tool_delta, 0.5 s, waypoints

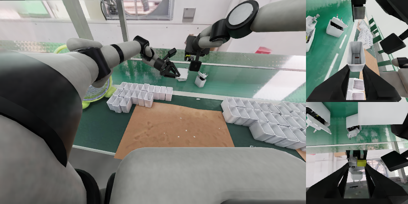R 196 180 535, 2 61 79, -99 -8 9, 41. L 129 273 466, 84 36 -39, -2 -71 -70, 30. Base. Camera 375, 0 71 70, 100 0 0

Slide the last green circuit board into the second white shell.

R518527502499498496459 L500500503499500499470 B500500500
